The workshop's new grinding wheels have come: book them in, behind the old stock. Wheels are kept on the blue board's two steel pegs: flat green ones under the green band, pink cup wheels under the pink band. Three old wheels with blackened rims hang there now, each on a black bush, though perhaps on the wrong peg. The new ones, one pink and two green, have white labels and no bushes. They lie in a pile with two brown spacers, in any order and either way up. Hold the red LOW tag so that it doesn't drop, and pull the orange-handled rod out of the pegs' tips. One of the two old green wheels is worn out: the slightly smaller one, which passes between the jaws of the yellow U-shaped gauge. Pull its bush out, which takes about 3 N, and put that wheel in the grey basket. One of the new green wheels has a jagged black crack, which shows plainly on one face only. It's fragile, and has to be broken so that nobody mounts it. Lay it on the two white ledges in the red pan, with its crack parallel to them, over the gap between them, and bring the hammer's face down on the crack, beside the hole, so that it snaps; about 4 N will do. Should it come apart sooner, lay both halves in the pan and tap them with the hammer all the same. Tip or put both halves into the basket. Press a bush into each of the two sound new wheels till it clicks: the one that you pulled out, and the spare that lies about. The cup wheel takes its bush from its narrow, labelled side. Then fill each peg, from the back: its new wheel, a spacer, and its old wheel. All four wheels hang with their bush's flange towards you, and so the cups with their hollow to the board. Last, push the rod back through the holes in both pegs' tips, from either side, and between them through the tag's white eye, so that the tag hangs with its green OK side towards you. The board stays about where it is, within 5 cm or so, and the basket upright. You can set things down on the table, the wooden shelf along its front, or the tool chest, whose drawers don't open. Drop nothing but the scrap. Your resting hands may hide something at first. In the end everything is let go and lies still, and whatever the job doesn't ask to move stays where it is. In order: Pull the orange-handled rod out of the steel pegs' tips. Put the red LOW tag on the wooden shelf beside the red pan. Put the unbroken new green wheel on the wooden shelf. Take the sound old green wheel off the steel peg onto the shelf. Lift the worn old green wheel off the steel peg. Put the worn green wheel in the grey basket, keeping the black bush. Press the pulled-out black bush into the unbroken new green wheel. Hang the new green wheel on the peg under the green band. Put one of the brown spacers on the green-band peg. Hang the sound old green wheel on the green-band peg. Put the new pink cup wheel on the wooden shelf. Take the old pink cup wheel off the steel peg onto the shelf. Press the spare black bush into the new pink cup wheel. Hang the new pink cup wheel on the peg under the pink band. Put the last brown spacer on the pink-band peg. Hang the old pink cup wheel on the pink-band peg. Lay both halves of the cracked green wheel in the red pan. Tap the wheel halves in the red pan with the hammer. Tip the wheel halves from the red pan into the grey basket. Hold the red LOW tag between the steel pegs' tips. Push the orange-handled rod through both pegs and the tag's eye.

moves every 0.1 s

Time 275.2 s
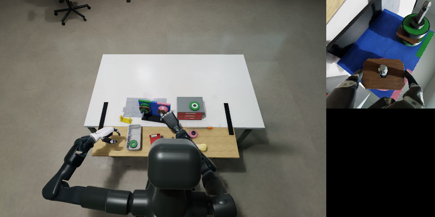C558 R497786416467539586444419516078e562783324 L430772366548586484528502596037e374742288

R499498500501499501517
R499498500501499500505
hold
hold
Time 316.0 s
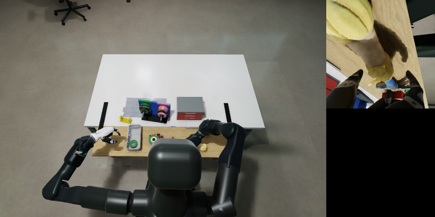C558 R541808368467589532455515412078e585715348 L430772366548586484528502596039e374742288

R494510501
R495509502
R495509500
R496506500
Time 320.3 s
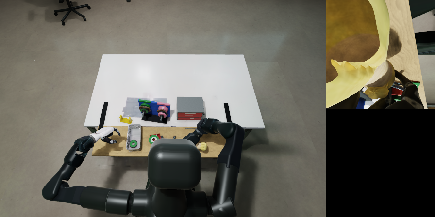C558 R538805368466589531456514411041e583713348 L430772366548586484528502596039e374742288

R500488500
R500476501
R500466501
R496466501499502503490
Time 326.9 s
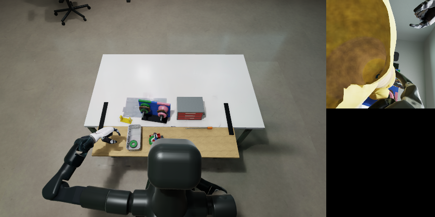C558 R485788354429523566476403508041e577799291 L430772366548586484528502596040e374742288

R505502502503497497490
R511503505506494492490
R516503507509493489490e524488518
R520503510511492487490e528483523
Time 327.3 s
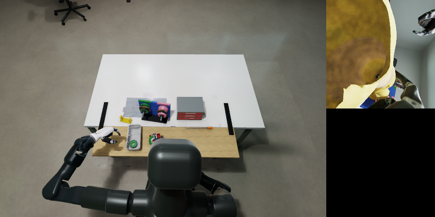C558 R488790354425526561466406498041e583796296 L430772366548586484528502596040e374742288

R523504512511491486490
R523503513512491486490
R524502514513491486490
R524502514513491486490
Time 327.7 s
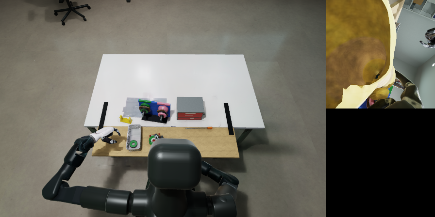C558 R496794355422533553451415480041e593788305 L430772366548586484528502596040e374742288

R523502514513491486490
R523501515512491487490
R523499515512491487490
R523499516512492486490e519461531
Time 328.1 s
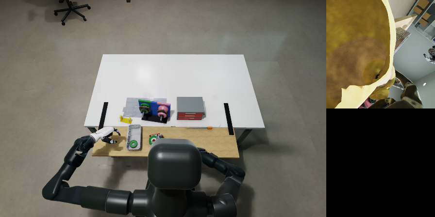C558 R503797357422541547440430461041e600778314 L430772366548586484528502596040e374742288

R523498516512492487490e516459531
R523497518513491487490
R523496519514491487490
R522496518513492487490
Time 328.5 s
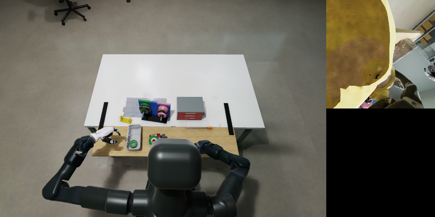C558 R512800359424549542436449442041e604765323 L430772366548586484528502596040e374742288

R521496517512492488490e506461524
R520496517512492488490e503459524
R520495519513492487490
R519492520514492488490
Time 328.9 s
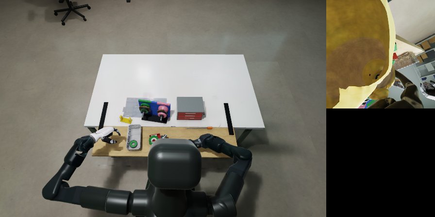C558 R517802360427557538438467429041e605755329 L430772366548586484528502596040e374742288

R520494518513492488490
R519496517512492488490e497463517
R519496516512492489490e495462517
R518493518513491488490
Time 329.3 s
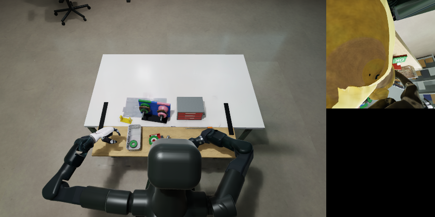C558 R527805363433566536447491416041e604743336 L430772366548586484528502596040e374742288

R517492519514491488490
R517493518513492489490
R518495516512492489490e492468511
R516498515511493489490e490470511
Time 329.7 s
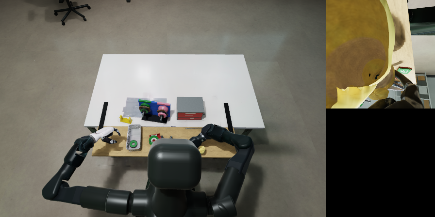C558 R534806366439571536458510410041e602734339 L430772366548586484528502596040e374742288

R513498516511493490490
R506501516509496495490
R503505512506499498490
R501508508503500499490e492497504
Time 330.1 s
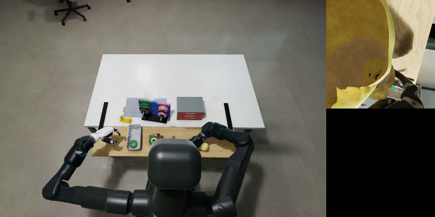C558 R539808369444574538468523408041e600730341 L430772366548586484528502596040e374742288

R501505506e493495504
R499503507
R497501509503502502490
R498503509502503502490
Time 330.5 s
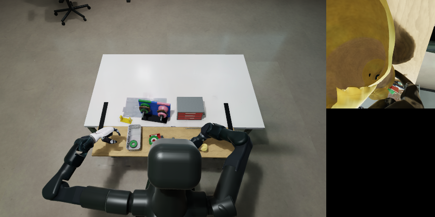C558 R539811368444574537469523408041e598730342 L430772366548586484528502596040e374742288

R500505507501503501490
R500503506e496498502
R500502505e495497503
R501503506
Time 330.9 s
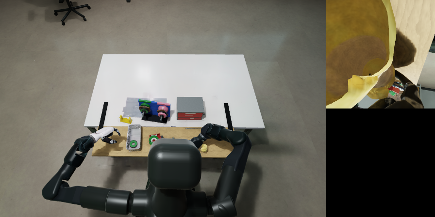C558 R539813369444574538468523408041e597730343 L430772366548586484528502596040e374742288

R501502507502502500534
R501500506502502501534
R501500506501502501523
R503501506501502500506
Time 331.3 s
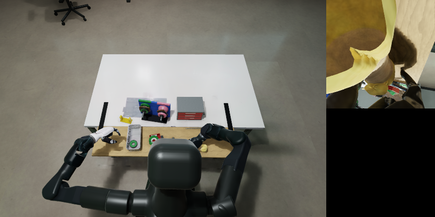C558 R538813369444573538468524408062e596730343 L430772366548586484528502596040e374742288

R503501505
R502501503
R502500503
R501500502
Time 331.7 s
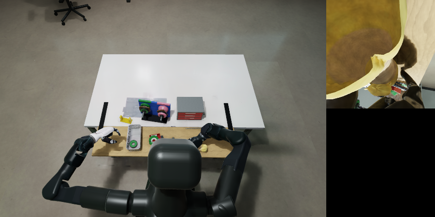C558 R538813370444573539468524409062e596730343 L430772366548586484528502596040e374742288

hold
hold
hold
R502498499500500500517 L506503501502502502500
R503496499500500500517 L512505503504505504500
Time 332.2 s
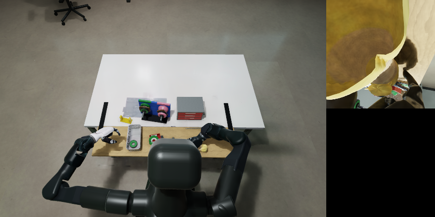C558 R538812370444573539468524409073e597730343 L430773366546588485529501596040e375743288

R508490496500500500509 L522507505507509506500
R512485492 L531509508510512507500
R517479492499502499500 L536509508511514507500
R520475493499504500500 L537509508511515507500
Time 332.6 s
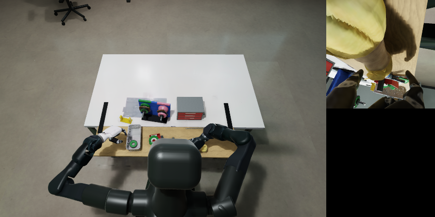C558 R541807366443573538467522408076e601725341 L440777368533594491543494590040e378748294

R517476498497508501500 L537508509512515508500
R515478501494512501500e513479492 L537508509511514508500
R511481504492515501500e509482494 L537508508511514507500
R509482506492515501500 L537509508511515508500
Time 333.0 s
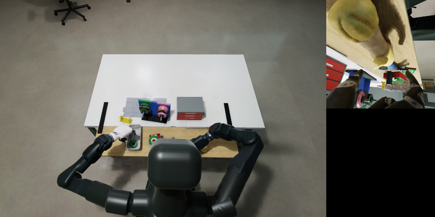C558 R545799366448575541450512414076e606719338 L452782372520598501560487579040e383754303

R507483506491516501500 L537509508511515508500
R507484505491517501500 L537508508511514508500
R506484505491516502500 L536509508511514508496
R507484504491516502500 L537509507510515508500
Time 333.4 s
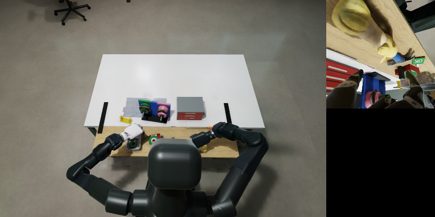C558 R547793367455579541431499427076e610715335 L464787374509599513576484563040e390759311

R507484504491516502500e506484494 L537509508510514508500
R507483504491516502500e504482495 L536509509511514508500
R508484506491515501500 L536510508511514507500
R507483506491516502500 L536510508510514508500
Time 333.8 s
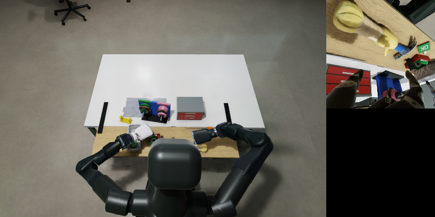C558 R548787369462583540416487447076e612711333 L477791377501596528588486546040e398763319

R509488507491516502496 L536510508510514508500
R511492508491516502500e501488497 L536509508511514508500
R512496510491516502495e498488499 L535510507510514508500e520494526
R512497511491515501500 L535510507510514509500e520489528
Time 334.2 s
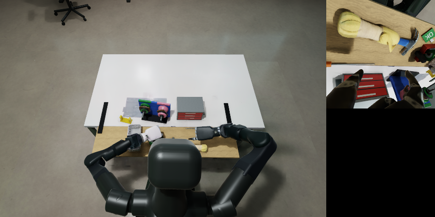C558 R552785372467587535407477471075e613707331 L489796380497591542596491527040e406764327

R511496513491515501494 L527507508509511508500
R512497512491516501500 L522504506506508505500
R513498511490516502495 L512502503503504502500e506488513
R513498510490516502500e496491501 L506500501e500484510
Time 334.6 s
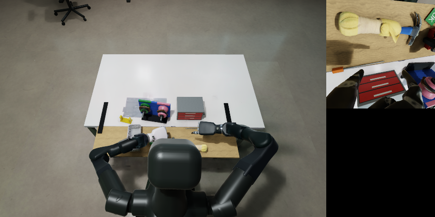C558 R556783377471591530404470497068e614706330 L497798381497587549598494517040e411762333

R514499511490516502494e495490502 L501498502
R512498511491514501500 L499498502
R509495513491515502494 L500498501
R510497511490515502500 Le498490505
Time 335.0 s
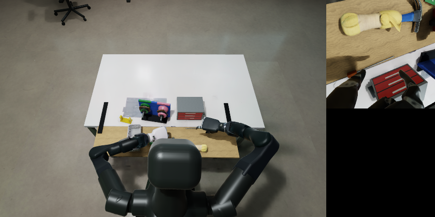C558 R561782382474594524408468524059e613704330 L497798381497587549598494517040e411759335

R511498510490515502495 Le498489505
R512498510491516501500 L499498501
R511498510491515501495e506500495
R510497511491515502500e509504494
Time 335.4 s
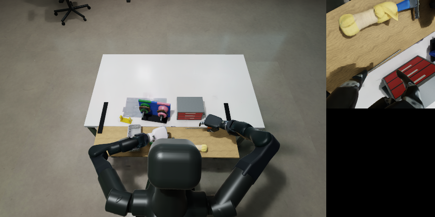C558 R564781387476596516417471548051e613703330 L497798382496587549598495517040e411757336

R511497511490516504494
R514500509489516502495
R513500510490516502495 Le499492504
R511498511491516502500 Le499492504
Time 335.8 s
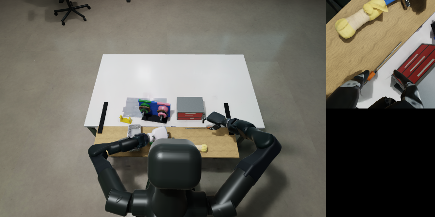C558 R568780391474596507433477571043e615704329 L497798382496587549598494517040e410756336

R512498511491516502494
R511498511491515502500e506506496
R511497512491515502495e507508496
R511497512491517504500
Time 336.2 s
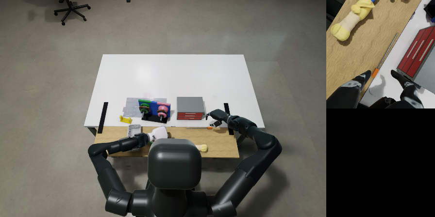C558 R571778396472596502449483584035e616704328 L497798382496587549598495517040e410755337

R514503510490517502500
R512503510490516502500
R509503511491515502500
R507504510492513501500e499508503
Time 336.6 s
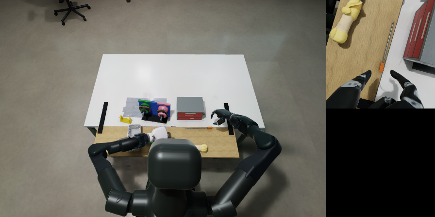C558 R579779401468594495475496597034e616705328 L497798382496587549598495517040e410755337

R502504507494508501500e500509502
R502505504495507502500
R505508503495508501500
R504507504495508501500
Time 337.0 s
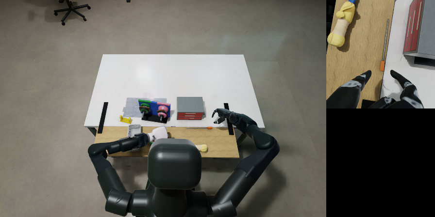C558 R580780403465593493487503599034e615707329 L497798382496587549598495517040e410755337

R502505504496506501500 Le500495502
R501504503497505501500 Le500495503
R502504503497505501500
R501503502497503500500
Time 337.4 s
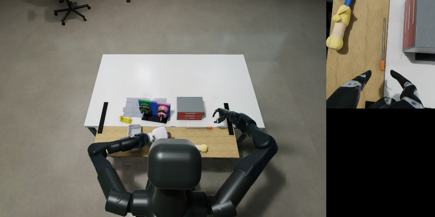C558 R582781404463592491495507600034e614708330 L497798382496587549598495517040e410754337

R499502501
R498501500
hold
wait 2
L500503500
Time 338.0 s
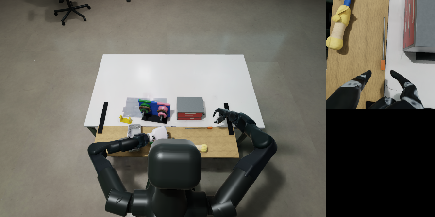C558 R582782405463592490495508600034e614708331 L497798382496587549598495517040e410754337

L501505500
L501510500500500501490
L500512500500500501490
L499511499
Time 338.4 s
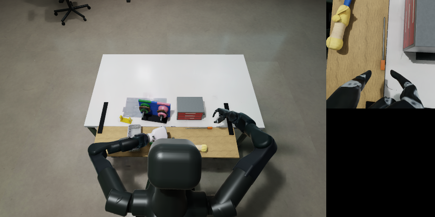C558 R581782405463592490495508600034e614708331 L496800382496587550598495517030e410754337

L501510498
L501510499
L501510500
L500508499
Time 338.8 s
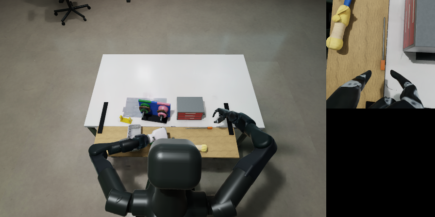C558 R581782405463592490495508600034e614708331 L497802382496587549598495517030e411756337

L500506499
L500506500
L500506500500500500489
L500505499500500500489
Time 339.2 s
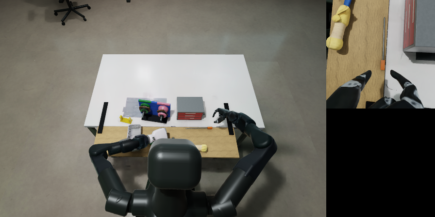C558 R581782405463592490495508600034e614708331 L497804382496587549598495517021e411757336

L500504499500500500481
L500503499500500500485
L500503500500500500489
L500503500500500500489
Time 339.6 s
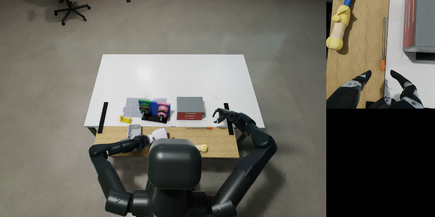C558 R581782405463592490495508600034e614708331 L497804382496587550598494517016e411757336

L500503499500500501489
L500503499
L500502499
L500502499
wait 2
L500497500
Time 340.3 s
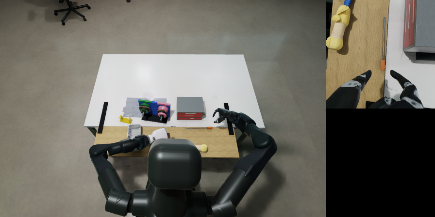C558 R581782405463592490495508600033e614708331 L497804382496586550598495517016e411757336

L500492500
L499482500
L499472500
L497463504502499499490
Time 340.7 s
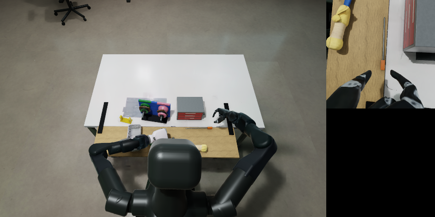C558 R581782405463592490495508600033e614708331 L497802380494588547599497517016e411755337

L492457511503496498490
L485458515503492498490
L480461516503491498490
L474468518503490499490
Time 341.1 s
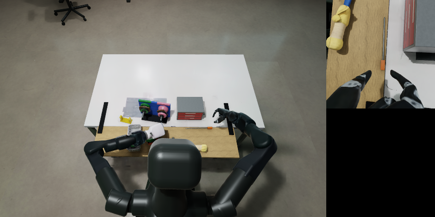C558 R581782405463592490495508600033e614708331 L490790384490588547596497527016e407748337

L471472519503489499490
L470479519503490499490
L474484517503491499490
L479488514502493499490e491498493
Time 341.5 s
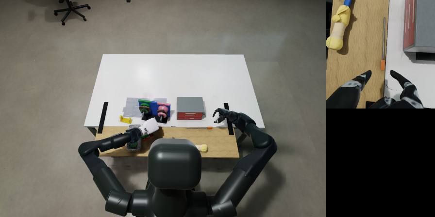C558 R581782405463592490495508600033e614708331 L480785390483587547592497539016e402745335

L483492511501494499490e494501493
L486496509501495498490
L488498507501496499490
L490497506501496499490
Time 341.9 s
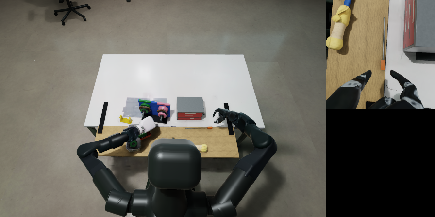C558 R581782405463592490495508600033e614708331 L475786392481587545590497544016e400746333

L492495506502497499490
L494494506502498499490
L494494506
L494495506502498499490
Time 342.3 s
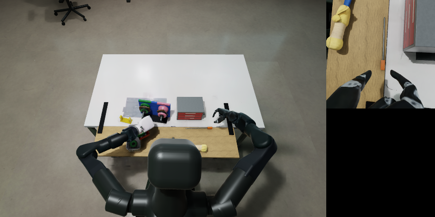C558 R581782405463592490495508600033e614708331 L473787394479587544588497547016e400746332

L494496506502497499490
L495495505502498499490
L497494504
L498493504
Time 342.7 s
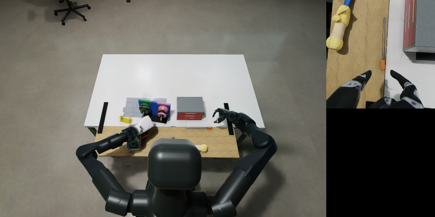C558 R581782405463592490495508600033e614708331 L472788394478587544587497549016e399746332

L500492504
L500492504
L500492503
L500492503
L500494503
L500496502
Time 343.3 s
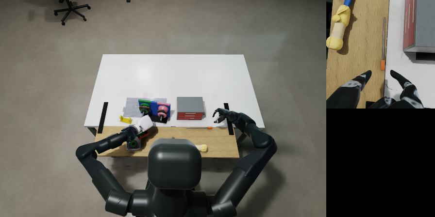C558 R581782405463592490495508600033e614708331 L471787395479587545587496549016e399746332

L500497501
L500498500
hold
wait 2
L499498500502500497490
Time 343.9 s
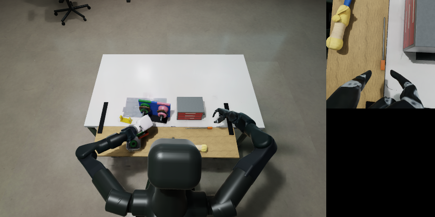C558 R581782405463592490495508600033e614708331 L471786395479587546587495549016e399746331

L498497499503500495490
L494496497506499491490
L491497494508498488490
L488497491508498486490
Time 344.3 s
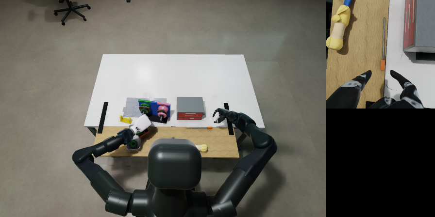C558 R581782405463592490495508600033e614708331 L470782395492583555585477547016e395749325

L487498490508499485490
L486498489509499484490e487526463
L484498489509499484490e491529462
L484501488508499484490
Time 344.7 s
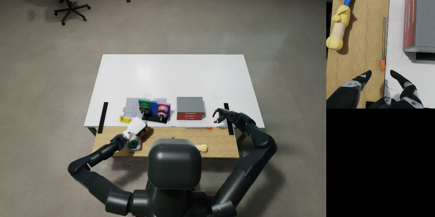C558 R581782405463592490495508600033e614708331 L467777393511573567577451541016e390757313

L484503488507499484490
L483503489507498484490
L482503490508498484490e503529467
L483505489508498484490e508532467
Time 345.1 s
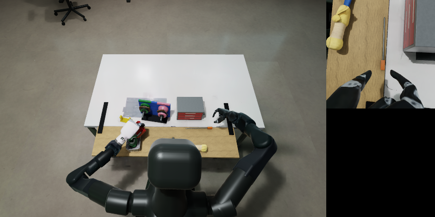C558 R581782405463592490495508600033e614708331 L460773390526559577564430532016e388764302

L484507489507498483490
L485509488507499483490
L484508489508500483490
L484510490507499484490
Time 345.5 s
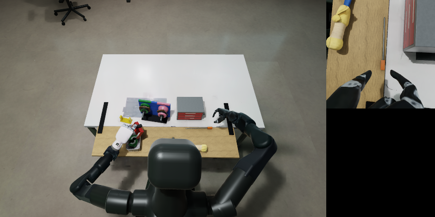C558 R581782405463592490495508600033e614708331 L455773386538540584546413520016e392774294

L485510491506499485490e518526483
L490508493504499488490e516522487
L492507496502499491490
L496506498500500496490
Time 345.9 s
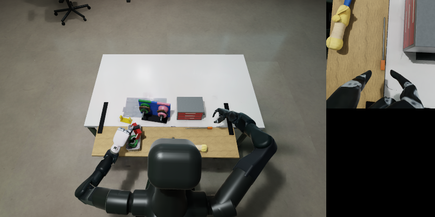C558 R581782405463592490495508600033e614708331 L451774384542529586534407515016e396780290

L498504499
L500496499
L500489499
L501485499
